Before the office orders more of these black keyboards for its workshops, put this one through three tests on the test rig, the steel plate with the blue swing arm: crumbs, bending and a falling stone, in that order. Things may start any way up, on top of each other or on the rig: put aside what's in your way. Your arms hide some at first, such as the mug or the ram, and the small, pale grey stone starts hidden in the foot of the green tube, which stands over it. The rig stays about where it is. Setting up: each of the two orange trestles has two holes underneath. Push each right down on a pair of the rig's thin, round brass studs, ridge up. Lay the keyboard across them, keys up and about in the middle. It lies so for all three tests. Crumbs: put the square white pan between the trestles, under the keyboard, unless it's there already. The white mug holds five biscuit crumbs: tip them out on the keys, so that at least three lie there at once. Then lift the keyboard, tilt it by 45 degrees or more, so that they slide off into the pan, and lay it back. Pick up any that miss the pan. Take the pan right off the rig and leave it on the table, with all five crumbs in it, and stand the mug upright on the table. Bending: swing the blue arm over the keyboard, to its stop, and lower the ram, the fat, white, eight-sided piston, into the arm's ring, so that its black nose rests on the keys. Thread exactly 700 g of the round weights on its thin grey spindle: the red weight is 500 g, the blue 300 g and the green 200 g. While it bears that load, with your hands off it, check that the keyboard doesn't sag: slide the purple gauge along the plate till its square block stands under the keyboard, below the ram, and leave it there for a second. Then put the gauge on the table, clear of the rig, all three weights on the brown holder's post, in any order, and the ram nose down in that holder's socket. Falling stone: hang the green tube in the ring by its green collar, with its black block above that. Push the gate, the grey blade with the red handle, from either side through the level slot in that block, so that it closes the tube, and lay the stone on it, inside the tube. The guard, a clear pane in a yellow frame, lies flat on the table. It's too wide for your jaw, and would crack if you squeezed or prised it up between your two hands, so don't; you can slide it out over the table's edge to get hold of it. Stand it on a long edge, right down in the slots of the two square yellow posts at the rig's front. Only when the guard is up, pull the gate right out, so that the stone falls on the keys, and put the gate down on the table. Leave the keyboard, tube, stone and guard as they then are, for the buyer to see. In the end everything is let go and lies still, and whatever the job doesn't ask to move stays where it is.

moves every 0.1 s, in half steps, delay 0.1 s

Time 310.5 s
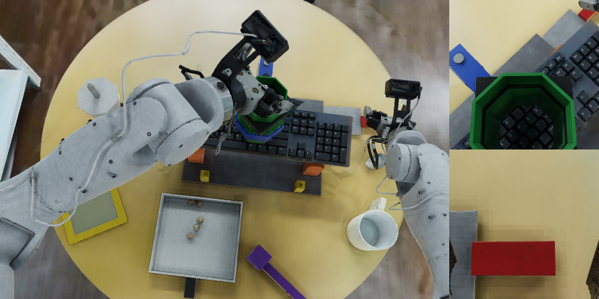C572 R605715349508562578599500490085e599651224 L527642331568548556563502422119e417636261

R499446488
R497466494
R500488500
hold
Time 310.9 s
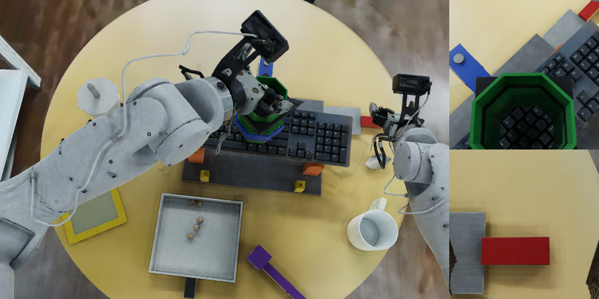C572 R605707347508561579599500490085e603650221 L527642331568548556563502422119e417636261

hold
R498528504
R499550508
R498544504
R498534504
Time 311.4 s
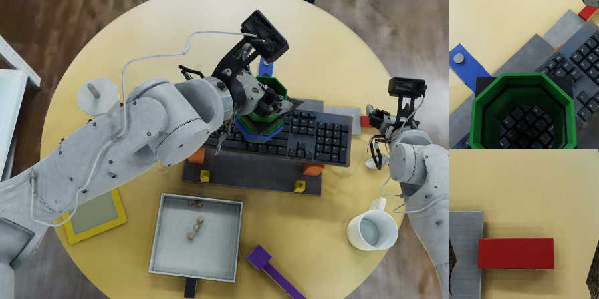C572 R604714348508562578599500490085e600651223 L527642331568548556563502422119e417636261

R499530508
R497534506
R498524504
R498518504
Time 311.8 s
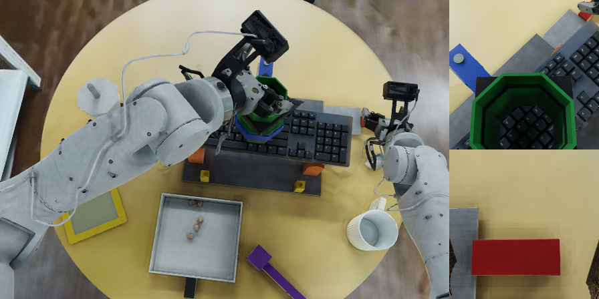C572 R604719349508561579599500490085e597651226 L527642331568548556563502422119e417636261

R498514504
R498514504
R498514504
R498514502
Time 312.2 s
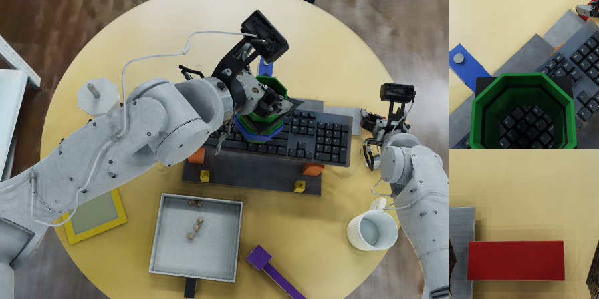C572 R604722350508561579599500490085e594652227 L527642331568548556563502422119e417636261

R498514502
R500510502
R500504502
hold
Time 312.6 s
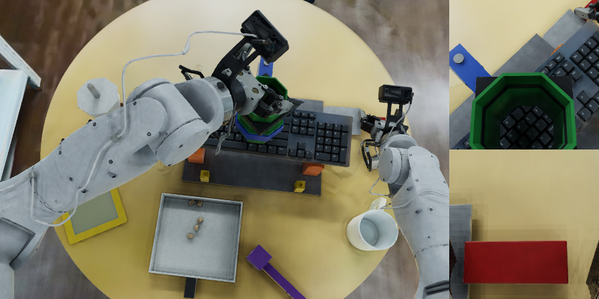C572 R604724350508561578599500489085e593652229 L527642331568548556563502422119e417636261

hold
hold
R498504502
R498508502
R498510500
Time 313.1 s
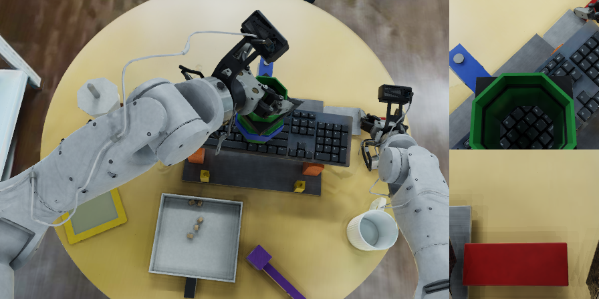C572 R604725350508561579599500490085e592651229 L527642331568548556563502422119e417636261

R500510500
R500510500
R500510500
R498510500
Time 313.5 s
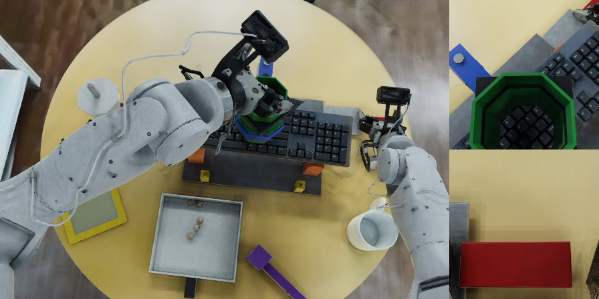C572 R604726350508561579599500490085e590651230 L527642331568548556563502422119e417636261

R500510500
R500508498
R500500500
hold
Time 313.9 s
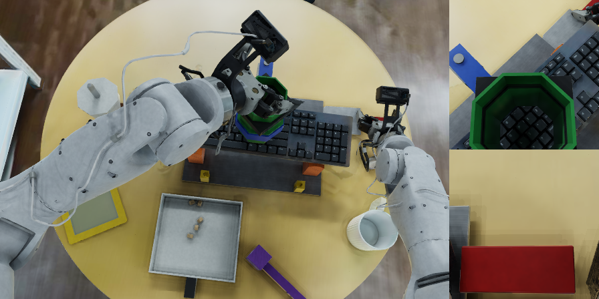C572 R604727351508561579599501490085e589651231 L527642331568548556563502422119e417636261

hold
hold
hold
R500500500502500500489
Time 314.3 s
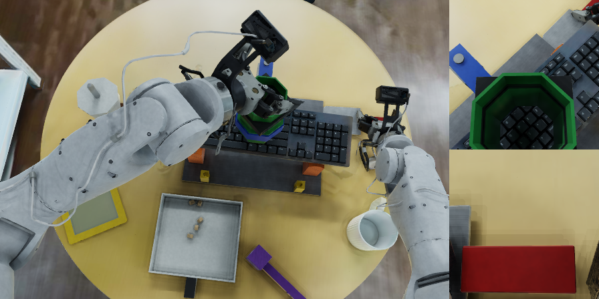C572 R604727351508561579599500490085e589651231 L527642331568548556563502422119e417636261

R500500500502500500489
R502502498500500500481
R504502498500500500487
R504502498500500500481
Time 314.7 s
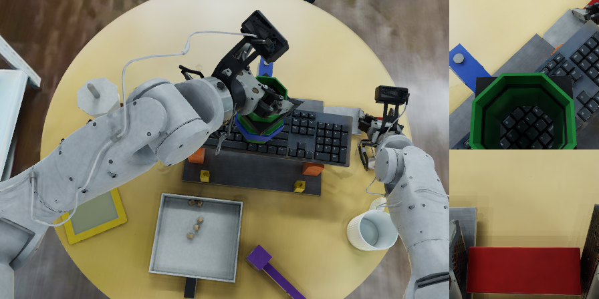C572 R603726351507560579600501490071e589651231 L527642331568548556563502422119e417636261

R504502498500500500482
R502502498500500500483
hold
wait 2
R508488497 L471510495498490500487
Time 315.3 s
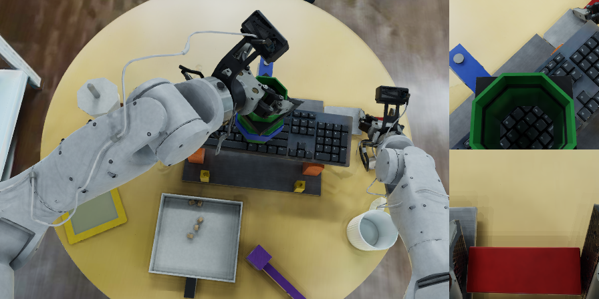C572 R604726351507560579600501490071e590651231 L527642331568548556563502422119e416636261

R514476495 L445522489494480503487
R516466496 L432530484492476505491
R519456484 L434526484494476505484
R525452469502496502490 L434526484494476505485
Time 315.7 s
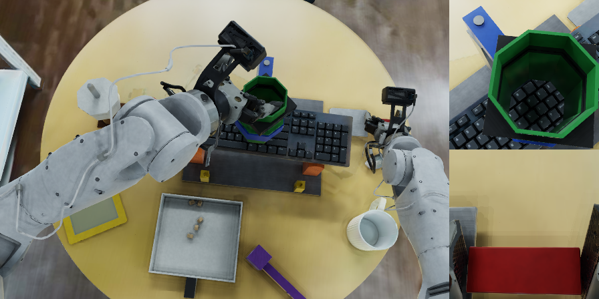C572 R607723348508562578599500490071e595651227 L516647329559551563573501432104e411637258

R532456459 L434526484494476505490
R530456455504496502490 L436526484494478505484
R525454451504494502490 L438526484492478505486
R529456447502494500490 L438526484493478507491
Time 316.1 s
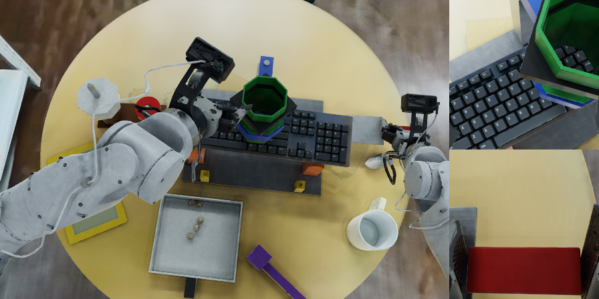C572 R614715337505561579600500493071e607650214 L501653326543557570585500447079e404638253

R517468468 L459516490496486504500
R509460473502494500490 L459520490496486502487e488516479
R501446466502490502490 L447526489496480504487e487520473
R510432459504490502490 L436534484492476505491
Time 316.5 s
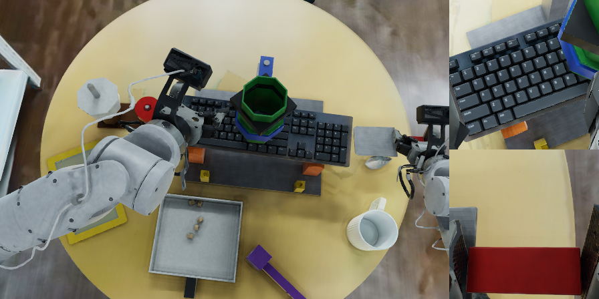C572 R617710330503562579600500496071e614647206 L492656324534560573590502457071e400638250

R506452475504494500490 L461522490494486503500
R492456475502494500490 L459522492496486502491
R477448466502494502490 L447530489496480502491e489518471
R478436462502494500490 L436540484494476505494e489522465
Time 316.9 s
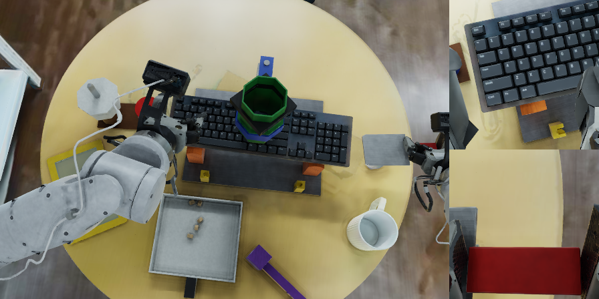C572 R618701323500561579600500500071e621641197 L482661322523563574595503469060e397639246

R482454476 L461530488494486503500
R469470473502502502490 L463530490494486503494
R454478462502508502490e507490465 L451538491496482502494
R439478454502508502490e509488463 L442548485494480505500e494526462
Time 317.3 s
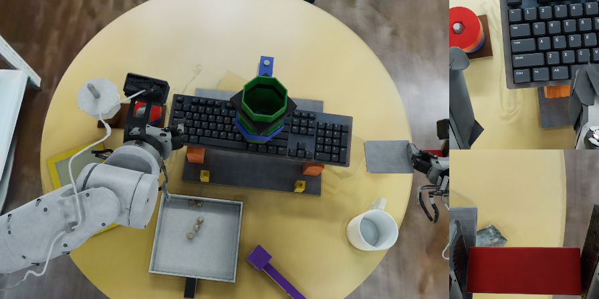C572 R613693315502561579600500498071e625635190 L471669320510566574599504483052e395643240

R455484468 L461534490494486505500e503530468
R455492470502506500490 L469538489494486501500
R450494465504514500490 L457544490496484502500
R431498454502512502490 L447554487494482505500
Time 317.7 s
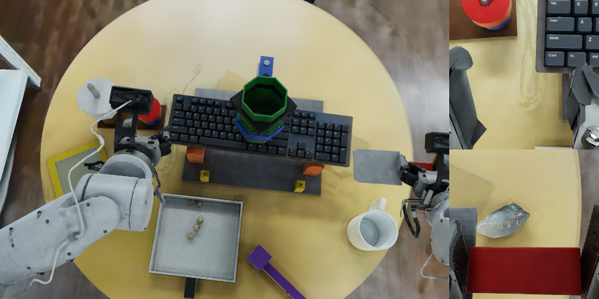C572 R605692307509561579599500489071e625634185 L462677318500569573600506494052e394647234

R449500469500508502490 L461536492496488502500e509532463
R451500471502508502490 L465538491496486502500e514538460
R446498465502514502490 L457550488494482503500
R429504455500512502490 L450560485492480503500
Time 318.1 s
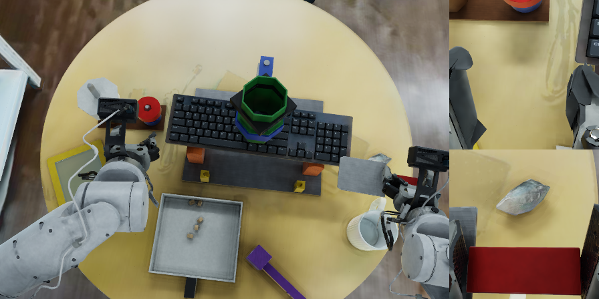C572 R597693299517561578598500479071e624637183 L454686316491571570600508505052e395651227

R447500471502506502490 L465536493496488502500e515528464
R447500473502508502490e479538494 L467538491496488500500e518530462
R446498465502514502490e445586469 L457548488494482501500
R428502457503514506490 L447558487494480505500
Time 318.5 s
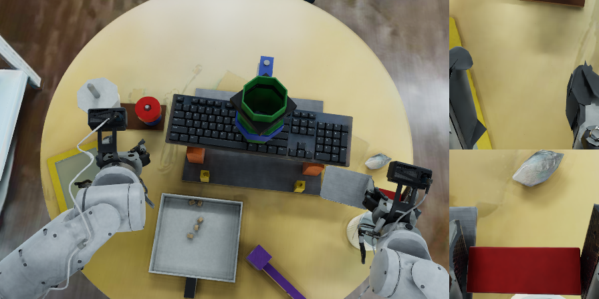C572 R589694293523560577596498473071e620643182 L447693314484572567599510513052e397655222

R455504466501512506490 L465536493496488502500e525528465
R455506466501512506490e416574458 L467538491496486502500e532534459
R452498464502516502490e393578452 L457548488496482500500
R435508452501518506490 L448558485494480503500
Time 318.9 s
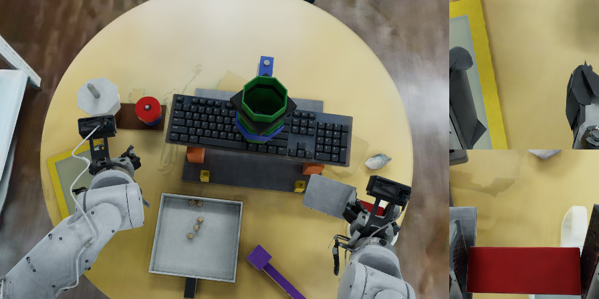C572 R578695284531560574593498462071e603661172 L437702312474573563596513525052e402660215

R455502470500512504490 L463538490494486503500e529522469
R461510466500510504490e422528459 L465538491496488502500e541528466
R462514457502514502490e404524441 L459550488494482501500
R452528442500516504490 L446558483492480505500
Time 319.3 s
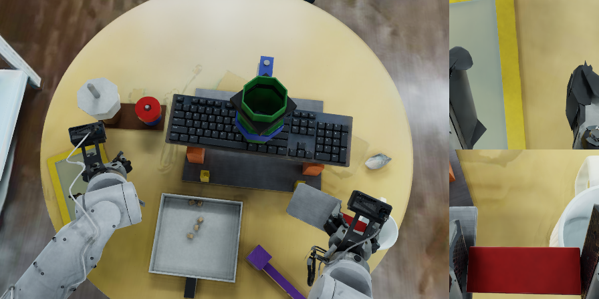C572 R570697276538560571589499454071e586669164 L429711310466575557593516534052e407664209

R466518463500510504490 L465536491496486502500e538520476
R484532463500506504490e445492447 L485516495e543522472
R500538460502508500490e448482437 L500506496
R500560442496510502490
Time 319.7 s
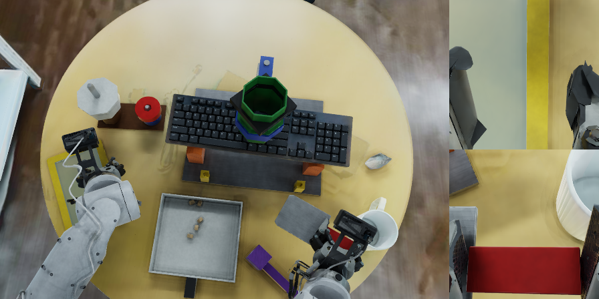C572 R566702269541559570586500449071e574669155 L425716309462576553590517540052e412667206

R501536466 Le534514483
R511536471e460480458 Le546516478
R519536472e447476453 L502504498
R520550460498506502490
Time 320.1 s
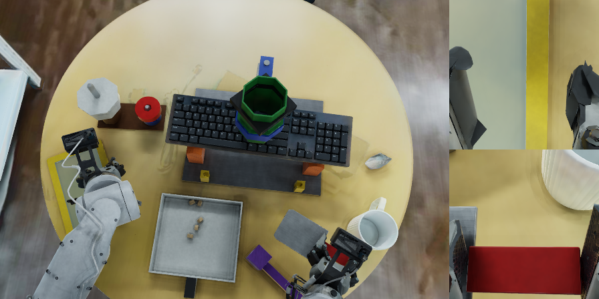C572 R567710261542560568585501447071e567665145 L425716309462576553590517540052e417669203

R517538472 Le539512484
R511520485e456486482 Le548514479
R507516493e444490485 L502504496
R507518493 L496502498
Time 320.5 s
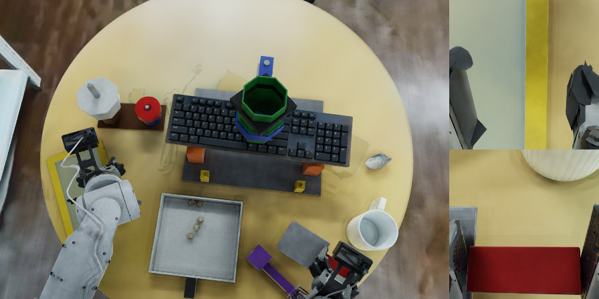C572 R569717256543560567584501446071e561661139 L425716309462576553590517540052e421670202

R508520495
R504514500e464496499 Le537508486
R504510502e456496500 Le539508486
R506510497502504500490 L502502498
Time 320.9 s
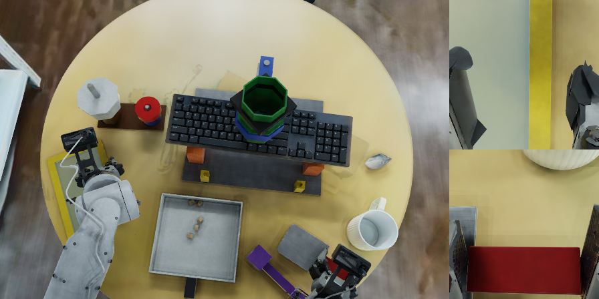C572 R570721255543561567584501446071e555660138 L424716310462575554590517540052e424671201

R506510497
R502512500
R502506504
R502500504e482500504 Le519504492
